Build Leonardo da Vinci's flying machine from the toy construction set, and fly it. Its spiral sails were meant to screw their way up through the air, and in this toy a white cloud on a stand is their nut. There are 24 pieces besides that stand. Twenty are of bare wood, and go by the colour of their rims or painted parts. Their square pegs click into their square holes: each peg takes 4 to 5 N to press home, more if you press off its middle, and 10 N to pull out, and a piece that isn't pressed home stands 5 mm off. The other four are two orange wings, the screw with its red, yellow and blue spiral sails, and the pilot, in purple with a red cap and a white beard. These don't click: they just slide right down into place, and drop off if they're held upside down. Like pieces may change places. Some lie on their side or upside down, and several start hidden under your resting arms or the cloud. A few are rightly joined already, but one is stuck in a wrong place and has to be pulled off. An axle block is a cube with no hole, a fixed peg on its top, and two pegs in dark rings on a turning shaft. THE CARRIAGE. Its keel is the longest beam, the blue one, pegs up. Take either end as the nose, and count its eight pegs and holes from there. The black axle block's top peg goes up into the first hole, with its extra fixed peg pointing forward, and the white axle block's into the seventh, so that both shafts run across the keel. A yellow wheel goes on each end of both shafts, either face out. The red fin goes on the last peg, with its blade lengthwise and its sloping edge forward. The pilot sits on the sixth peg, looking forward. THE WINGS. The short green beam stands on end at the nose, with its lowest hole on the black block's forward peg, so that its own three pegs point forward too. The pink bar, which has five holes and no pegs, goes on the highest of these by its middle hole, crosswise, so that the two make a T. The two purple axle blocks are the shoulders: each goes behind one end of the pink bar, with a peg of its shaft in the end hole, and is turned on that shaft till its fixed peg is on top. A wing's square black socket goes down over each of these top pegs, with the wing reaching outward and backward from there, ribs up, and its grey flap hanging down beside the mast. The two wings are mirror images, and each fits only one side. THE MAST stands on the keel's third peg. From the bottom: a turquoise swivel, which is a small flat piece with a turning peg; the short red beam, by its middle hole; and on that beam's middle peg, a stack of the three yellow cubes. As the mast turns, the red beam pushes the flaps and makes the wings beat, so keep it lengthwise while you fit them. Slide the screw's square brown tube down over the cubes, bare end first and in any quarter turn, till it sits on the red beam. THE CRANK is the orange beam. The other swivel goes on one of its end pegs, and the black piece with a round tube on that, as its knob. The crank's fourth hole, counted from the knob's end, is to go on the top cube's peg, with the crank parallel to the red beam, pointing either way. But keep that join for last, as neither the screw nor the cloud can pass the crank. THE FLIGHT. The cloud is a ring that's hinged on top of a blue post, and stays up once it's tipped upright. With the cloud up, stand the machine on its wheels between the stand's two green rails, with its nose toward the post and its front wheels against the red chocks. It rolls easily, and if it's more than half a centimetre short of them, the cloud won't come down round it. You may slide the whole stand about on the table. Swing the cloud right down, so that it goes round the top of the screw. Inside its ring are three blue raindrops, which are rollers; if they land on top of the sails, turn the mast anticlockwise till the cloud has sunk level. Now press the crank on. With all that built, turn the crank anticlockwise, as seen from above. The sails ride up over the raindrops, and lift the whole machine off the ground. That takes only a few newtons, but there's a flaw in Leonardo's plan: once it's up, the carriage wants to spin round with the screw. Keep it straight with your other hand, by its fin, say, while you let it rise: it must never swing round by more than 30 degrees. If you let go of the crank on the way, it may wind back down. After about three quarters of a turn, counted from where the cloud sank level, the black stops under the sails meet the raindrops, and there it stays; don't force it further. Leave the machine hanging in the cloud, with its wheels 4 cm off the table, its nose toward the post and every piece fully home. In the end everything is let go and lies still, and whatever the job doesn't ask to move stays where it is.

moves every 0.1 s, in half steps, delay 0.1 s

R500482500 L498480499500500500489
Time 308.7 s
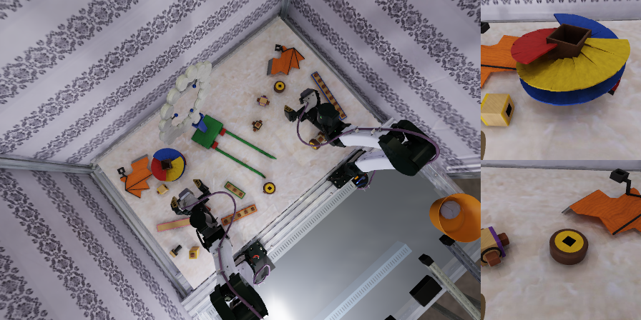C583 R554718341445538574579495561096 L439714246439536570576501565097

R502466501 L497460497500500500489
R500440503 L523442501499502489494
R498412506 L545420509501504477500
R494412510505500504500 L568430510497506466500
R498428509 L589462506490508455500
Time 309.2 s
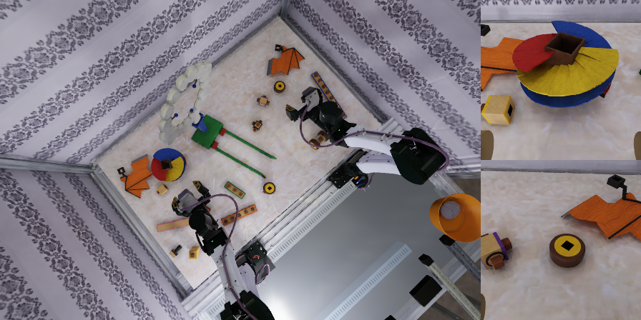C583 R554712341445538574579495561096 L443706246441539571576498564086

R500458506 L572502495485504459500
R502476504 L574518489480504455500
R500478506 L580510489480504455500
R498472509 L569490495488504464500
R497466510506502505500 L578480497488504464500
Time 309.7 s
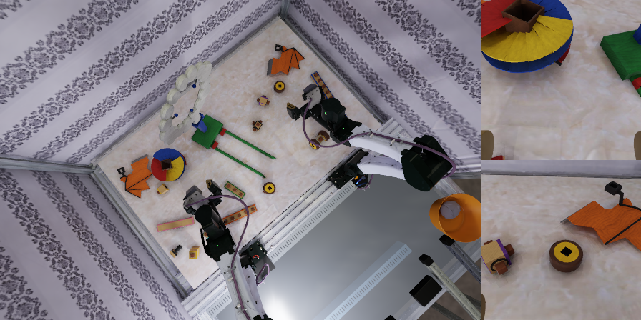C583 R555709340446541573579495561096 L457705247456558568577485562086

R495462512508502506500 L585488495487504460500
R495462512508502506500 L576490496487504466500
R494460510508500506500 L579492493486502464500
R494462510508500506500 L586494491481502463500
R494460510509500508500 L580492494483502467500
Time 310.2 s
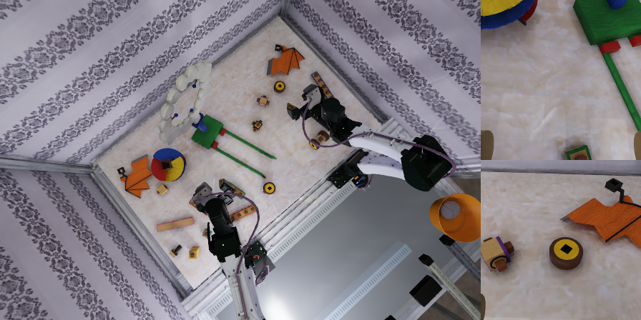C583 R555710340446542573579494561096 L472705247472573563575476561086

R494460510509500508500 L583498494479502466500
R494460510509500508500 L586510488473500467500
R494458510509500508500 L580510489473500470500
R495460512509502508500 L584508487472500471500
R495460512509502508500 L587510487468498473500
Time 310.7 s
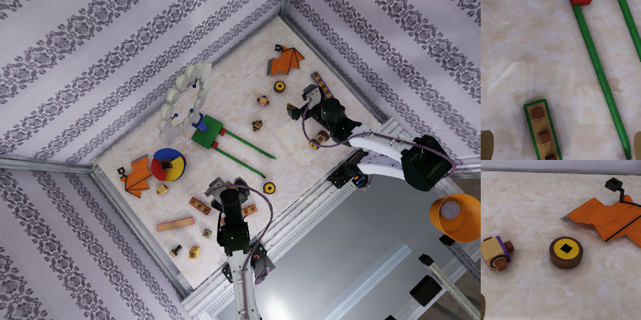C583 R555710340446542573579494561096 L488706247487584553573472562086

R494460510509500508500 L581508487469498474500
R494460510509500508500 L585512485465498476500
R494460510509500508500 L585514480463496479500
R494460510509500508500 L584514481463496482500
R493458512509500508500 L585518480460494485500
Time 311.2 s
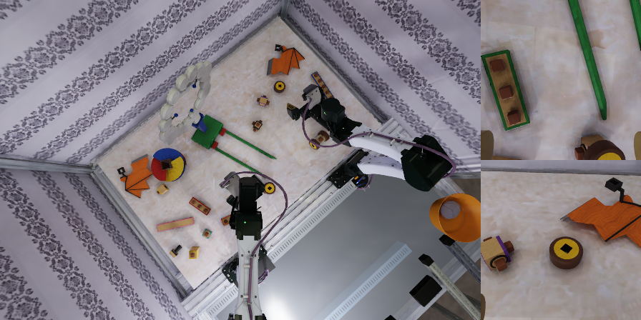C583 R555710340446542573579494561096 L502709248497592538572475565086

R494460510509500508500 L583520476458490488500
R495462512508502506500 L580520476461490491500
R497466510508502506500 L570522473463490495500
R497466510508502506500 L556520471466488497500
R495468509508500506500 L543518474469488497500
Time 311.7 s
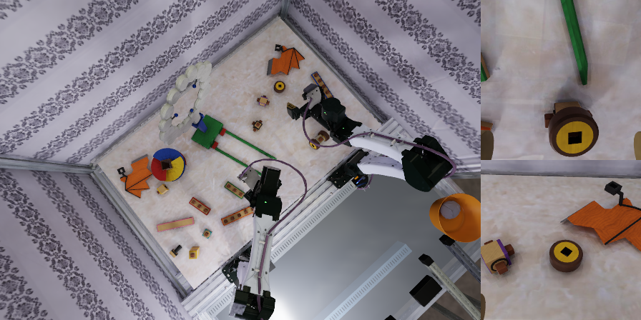C583 R555709340446541573579495561096 L519714249502598519570485570086

R495468509508500506500 L535514474473490498500
R495468509508500506500 L529508475474492499500
R495468509508500506500 L523508475479492500500
R495468509508500506500 L521508475480494502500
R497470510506502505500 L515510473480494502500
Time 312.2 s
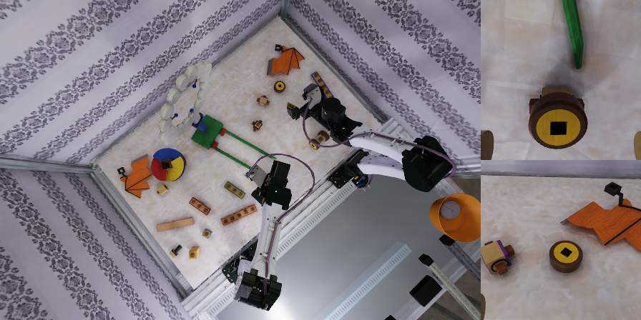C583 R555708340446541573579495561096 L524717249502599511567491573086

R496478507505502504500 L515510476482494500500
R499488504 L514510478482494500500
L514506478483496501500
L511500478486498501500
L508496478486498501500
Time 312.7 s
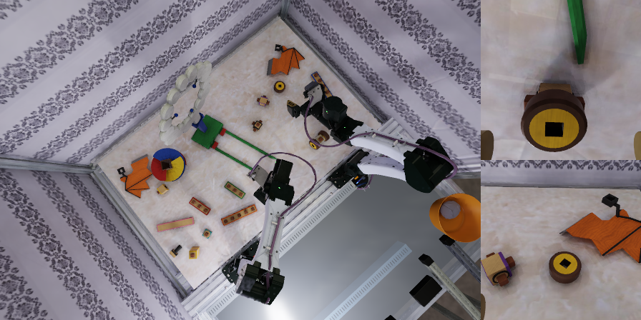C583 R554705341445538574579495561096 L527720248501600506566495575086

L502496478487498500500
L502496478487498500500
L502496478487498500500
L501496477487498503500
L501496477487498503500
L501496477487498503500
L501496477487498503500
L501496477487500503500
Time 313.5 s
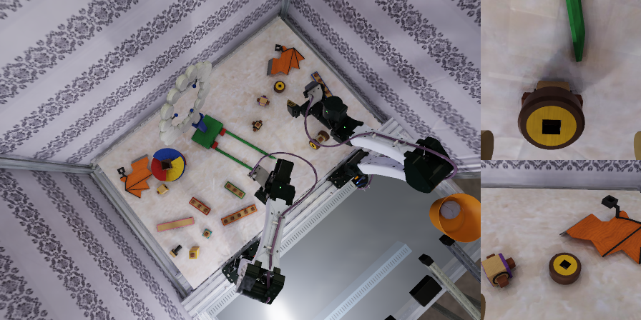C583 R554705341445538575579495561096 L527720248501600506565495576086

L501498480489500501500
L500500482489500501500
L500500482489500501500
L500500482489500501500
L501498483492500501500
L501498483492500501500
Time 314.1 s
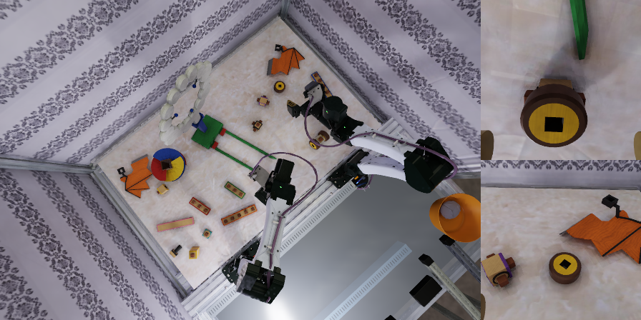C583 R554705341445538575579495561096 L527720247501600505565496576086

L501498483492500501500
L501498483492500501500
L501498483492500501500
L500498484492500501500
L501498490494500500500
L500498494
L500500494
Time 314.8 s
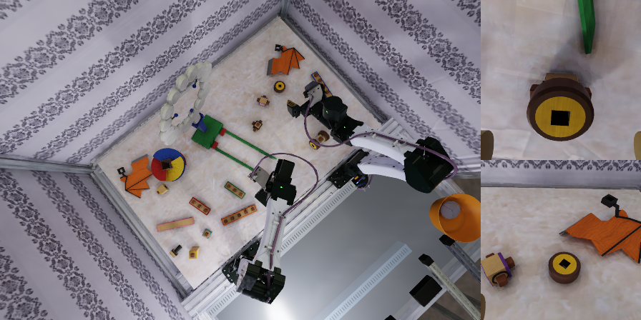C583 R554705341445538575579495561096 L527719246500600502565498576086

hold
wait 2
L501516496497498497500
L501530496495498496500
L498538496495498496500
L498544496
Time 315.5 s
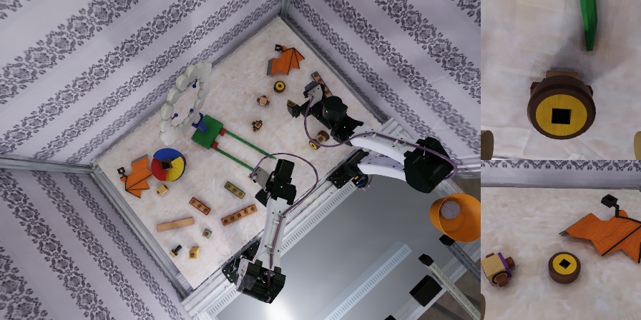C583 R554705341445538575579495561096 L528721245501600500565499576086

L498542499
L500536503
L499534504
L499534504
L499534504
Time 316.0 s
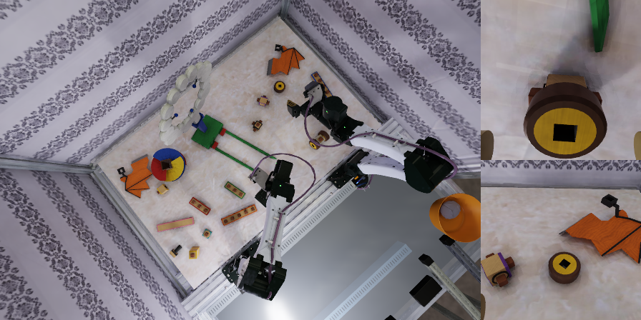C583 R554705341445538575579495561096 L528725244502600499565500576086

L500534503
L499528502
L499522502
L499516502
L499516502
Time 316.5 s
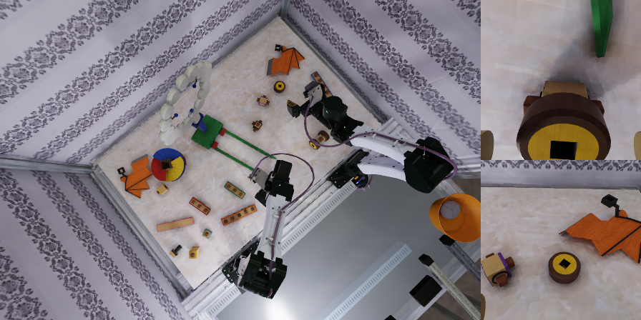C583 R554705341445538575579495561096 L528728245502600499565499576086

L497516500
L498516499
L498516499
L498516499
L498516499
L498516499
L498512499
L499508502
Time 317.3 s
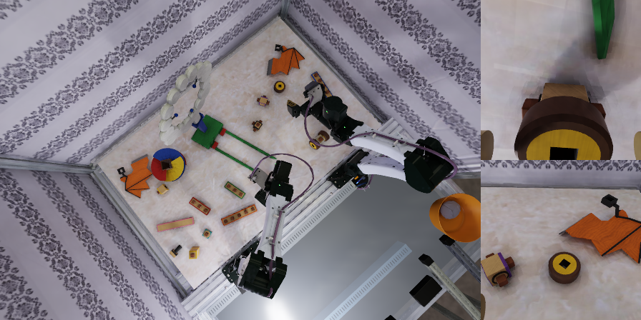C583 R554705341445538575579495561096 L528729245502600499565499576086

hold
hold
hold
hold
R500500500500500500464 L498502499500502500460
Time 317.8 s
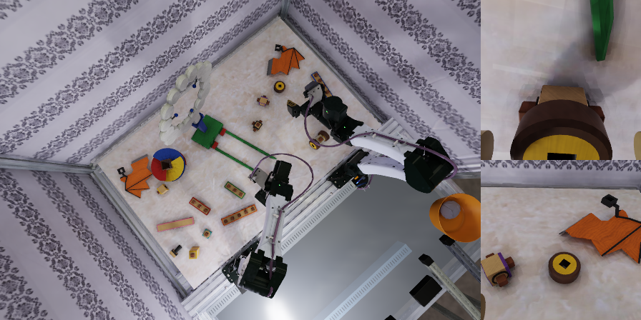C583 R554705341445538575579495561096 L528730245502600500565498576086

R500500500500500500464 L498500499500502500460
R500500500500498500481 L497500500500500500460
L497498500500500500460
L497498500500500500460
L500498500500502500460
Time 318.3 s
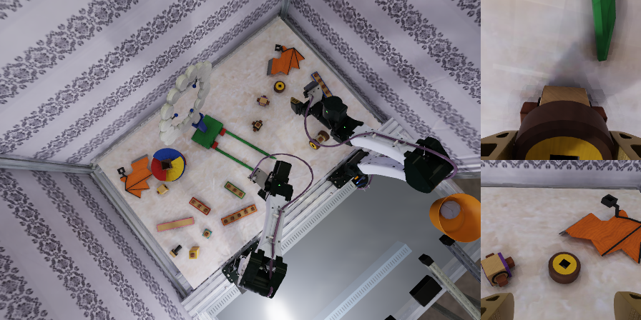C583 R554705341445538575579495561060 L528730245502600500565499576051

R497496479499490504500 L498480499
R495492459496480507500 L498460499
R491488433495466512500 L496450502506494490490
R492504410490456512500 L495440506514486478490
R490520397485450508500 L497432510521480466490
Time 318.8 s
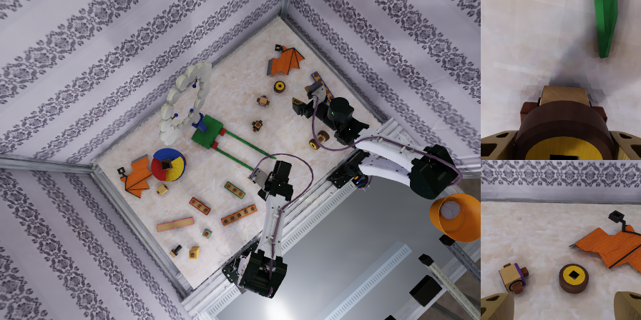C583 R553697336435530570573499568060 L528729244505600499564497577051

R486526392484446507500 L497430513528476461490
R485524391484446507500 L503434518530478458490
R486524389484444507500 L509438523534480456490
R486524386485442506500 L511436527536480454490
R484526385483442504500 L510432532539482454490
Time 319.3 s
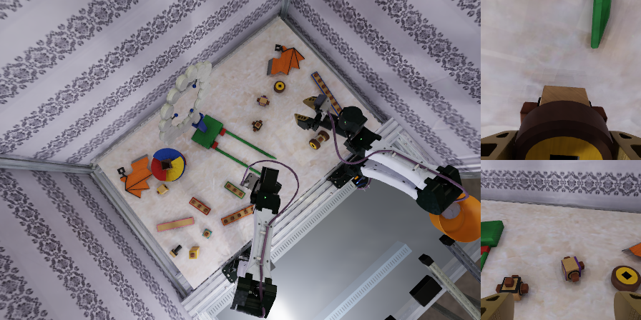C583 R551693318415524546549507587060 L526721243526596513548475584051

R485528388483440504500 L512428539543484452490
R486528389483440504500 L512426539545486452490
R486528392486440504500 L511424540547490453490
R486524392486440504500 L511418543550492453490
R487522395488440505500 L511414546553496456490
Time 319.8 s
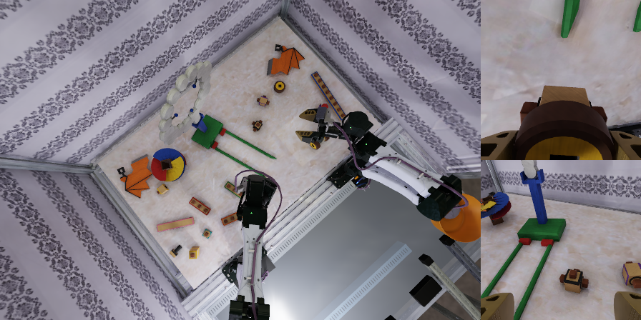C583 R549691304404519520523513596060 L526716245544584531530454583051

R487518395489440504500 L511412546556498455490
R485516396491438505500 L510408547557502457490
R484512401492438506500 L509404549560504456490
R483510408494438508500 L507398550563508459490
R484510411494438508500 L507394548566512462490
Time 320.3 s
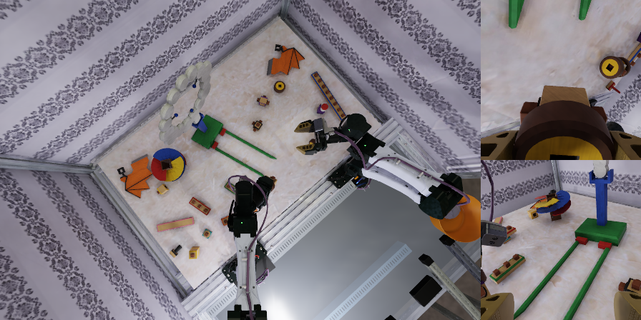C583 R546689289402514488491517598060 L526710250561563548512433573051

R484504413495440509500 L505390546569516464490
R486498417498442512500 L504388542568520468490
R492490438501454511500 L504404532558518478490
R490488447501458511500 L505414528554520483490
R490488453501460511500 L503428521548520486490
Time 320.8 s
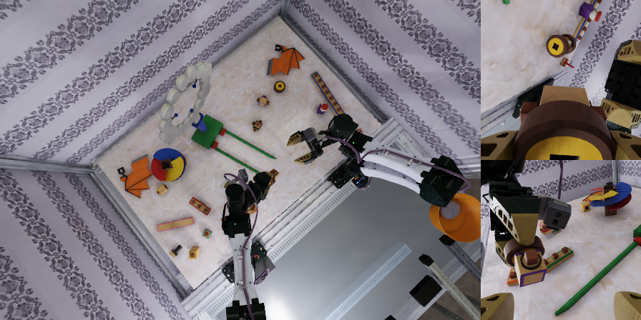C583 R542691277410511459461521590060 L527699256574534558500414552051

R490494450501460508500 L500434518544518488490
R493498458499468507500 L498438514539514491490
R494498464500474506500 L499444510534512494490
R493502468499480504500 L500452506528508498490
R492502469499482502500 L499462504524506499490
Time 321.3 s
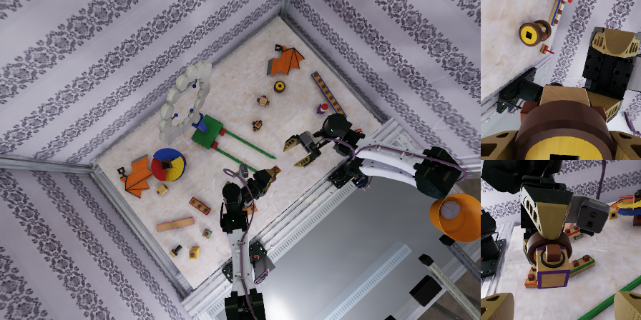C583 R540690271416507446448518583060 L527695259579523556497409541051

R490504471497484500500 L496466505520504501490
R489506473496486499500 L497468503518504500490
R492508478494488498500 L496470505517504501490
R496510483495490496500 L496470505517502501490
R499508489495492496500 L496470505517502501490
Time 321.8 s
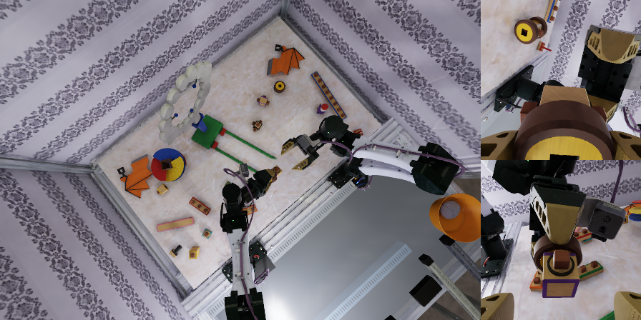C583 R538689269419506442444516581060 L527694258580522556497409540051

R500508487495492496500 L496470505517502501490
R500512487494492495500 L496470505517502501490
R500512487494492495500 L496470505517502501490
R500512487494492495500 L496470505517502501490
R502512486494492495500 L496472505517502501490
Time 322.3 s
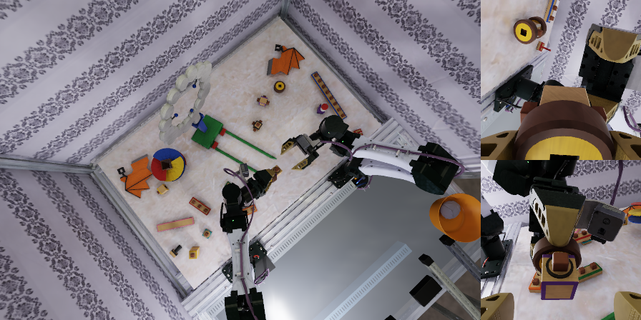C583 R538689269419506442444516581060 L527694259580521556497408539051

R502512486492492494500 L496476505514502502490
R502514486492492494500 L499482502510502501490
R502514486492492494500 L499486502507500501490
R502514486494492492500 L499488502506500502490
R502516486494492492500 L499488502
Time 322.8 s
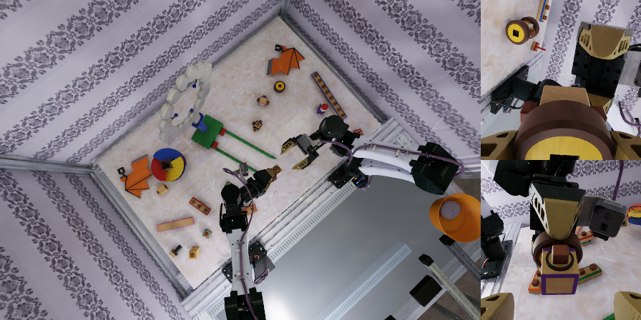C583 R538688269419505442443515581060 L527692259581519556497407535051

R502516486494492492500 L499490502
R502516486494492492500 L499490502
R502516486494492492500 L499490502
R502516486494492492500 L499490502
R503514487494494492500 L499490502
R502512491494496495500 L499490502
R502508494495498496500 L499490502
R504508495 L499490502
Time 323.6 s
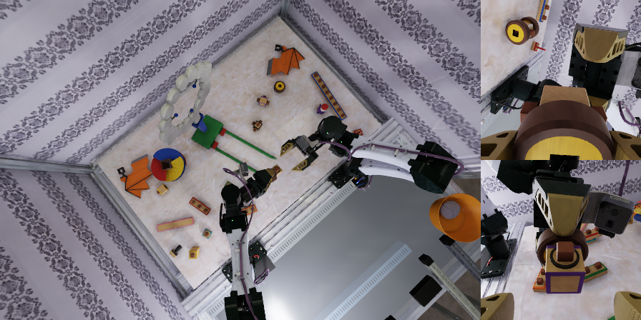C583 R538689268420506440442517580060 L527692259581519556497406535051

R504504495 L499490502
R504504495 L499490502
R504504495 L499492502
R504504495 L499494502
R504504495
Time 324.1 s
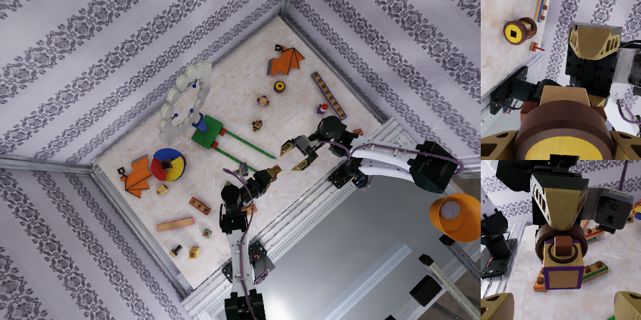C583 R537690268420506440442518579060 L527691259580518557498406533051

R504504495
R503504497
R504504498
R504504498
R503504500
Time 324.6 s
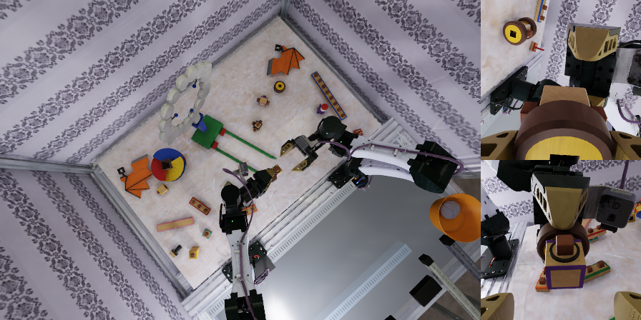C583 R538690267420506440442519579060 L527691259580518557498406534051

R503504500
R503504500
R484506491500498503506
R466508487499496504506
R468508489
R464496493500504506500
R464482493504506511500
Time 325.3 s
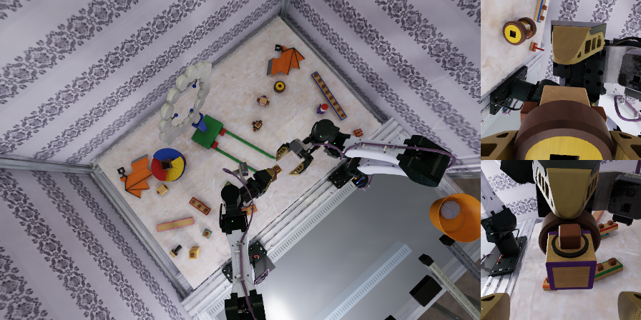C583 R535693264424506435438523575065 L527691259580518557498406534051

R461484491504508511500
R467486501504510508500
R471484507504510508500
R469484508504510508500
R469486503503508505500
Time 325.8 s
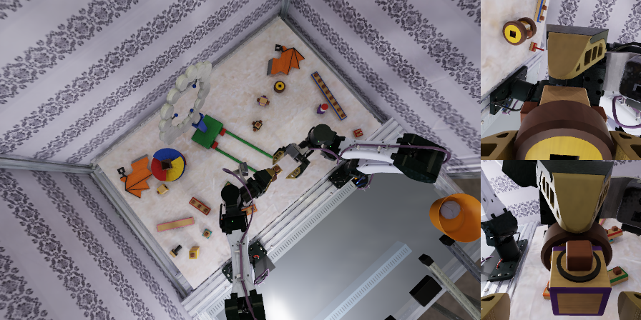C583 R532693260425504434436521574065 L527691259580518557498406534051

R472490502502510504500
R473490504502510504500
R472492505502510504500
R474490507502510504500
R477488509503508505500
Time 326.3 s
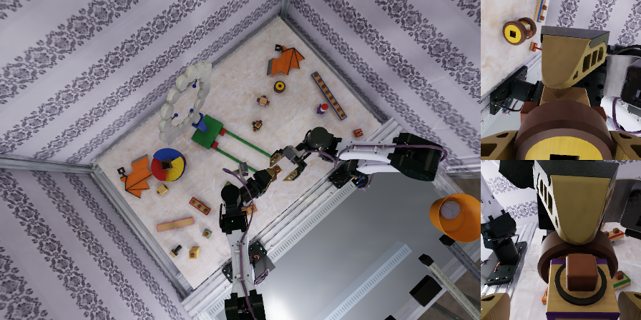C583 R529693258425505434437521574065 L527691259580518557498406534051

R481488510503508505500
R484488513503508505500
R485490511503508505500
R485490511503508505500
R485490511503508505500
R485490511503508505500
R485490511503508505500
R487490510503506505500
R487490510503506505500
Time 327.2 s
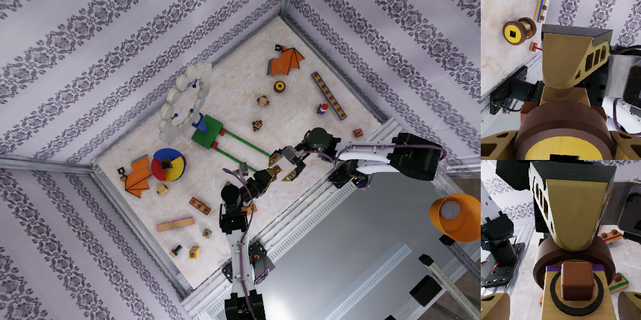C583 R528692258424504435437521575065 L527691259580518557498406534051

R487490510503506505500
R487490510503506505500
R485490511503506505500
R487492510502506504500
R489494509502506504500
R491494508502506504500
R491494508502506504500
R492494506502506504500
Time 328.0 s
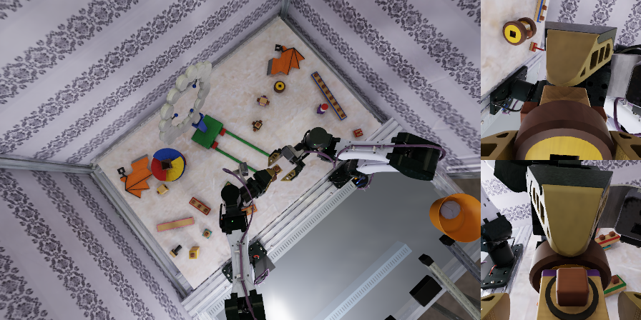C583 R527692259424504436437520576065 L527691259580518557498406534051

R492496506
R492496506
R492498506
R492498506
R492498506
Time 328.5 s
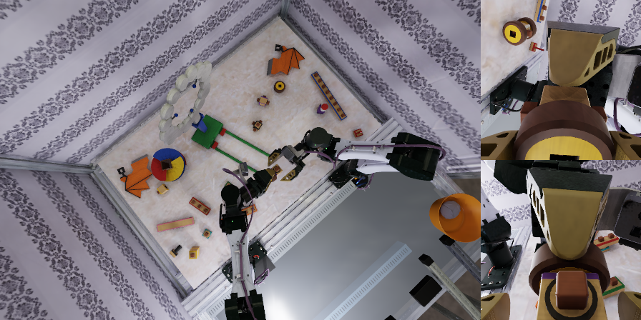C583 R527691259423503436438519576065 L527691259580518557498406534051

R495498506
R495498506
R493498505
R495498506
R495498506
R495498506
R495498506
R495498506
R495498506
R496498505
R497500503
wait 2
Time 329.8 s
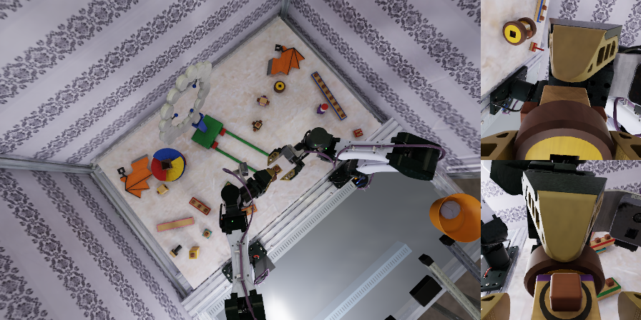C583 R527691259422503437439518577065 L527691259580518557498406534051

R499500502498500499460
R499500502498500499460
R499500502498500499460
R499500502500500500469
R499500502500500500470
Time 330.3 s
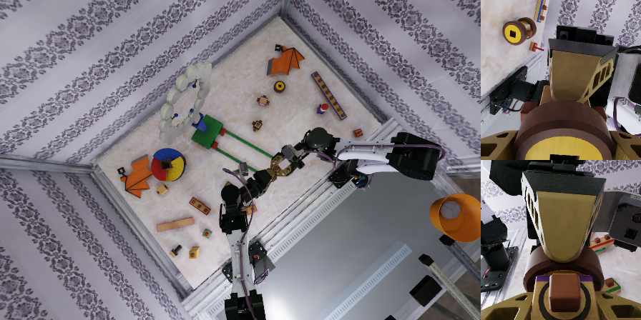C583 R527691259422503437439518577031 L527691259580518557498406534051

R499500502500500500470
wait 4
R502508504500500494490 L494498500
R502516507498502490490 L490496502503498500490
R507524511495504488490 L485496503503496500490
R509532511494504485490 L482494503503494500490
R514536512494504482490 L479492503503494500490
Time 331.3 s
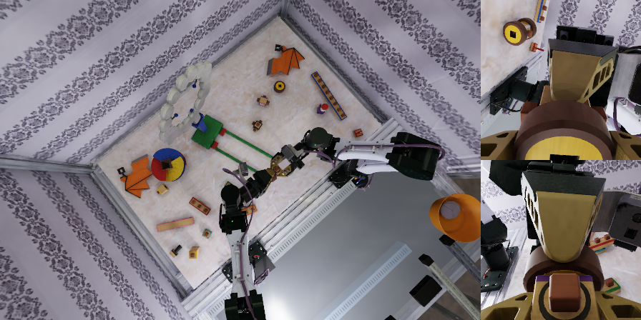C583 R526691260422503437439518577031 L527691259580518557498406534051

R517542514493504481490 L476492504503492500490
R523542519493504481490 L476492504503492500490
R529544524493504481490 L476492504503492500490
R535544527493504481490 L476492504503492500490
R540544531491504482490 L477492502503494500490
R535534505493498486490 L496492499
R525518495496494492490 L504500498
R517506489500494497490 L510504498
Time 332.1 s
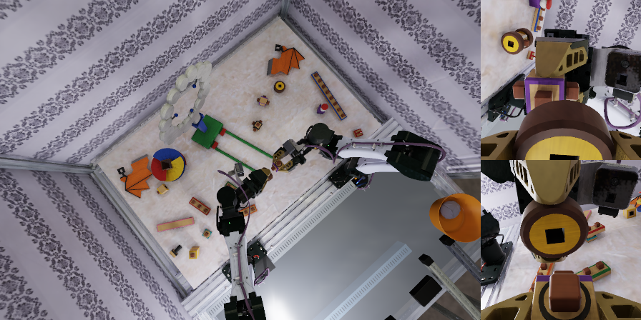C583 R529695265420506441444524579031 L523689260578518561497405532051

R515498489502494501490 L515506497498506499490
R513492487502494504490 L518506497498506499490
R512488489503494505490 L518508497498506499490
R510484488505494509490 L521508497498508499490
R509478486507492511490 L525510495497508497490
R507474485507492514490 L525510495497508497490
R507476485507492511490 L521510497497508497490
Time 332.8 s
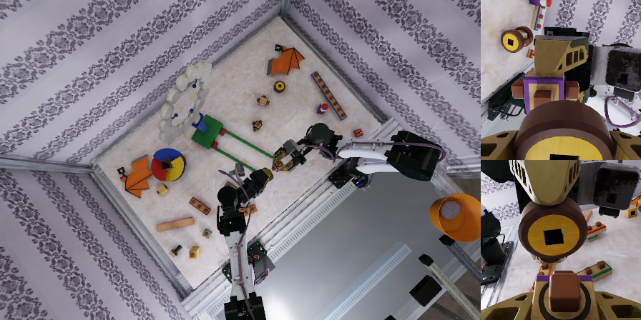C583 R529695265420506440443524579031 L524689260578518560497405532051

R507476485507492511490 L515512497496506499490
R507478488505494509490 L515512497496506499490
R507480488505494509490 L515512497496506499490
R507480488505494509490 L515512497496506499490
R507480488505494509490 L515512497496506499490
R507480488505494509490 L515512497496506499490
R509480489505494509490 L513512497496504499490
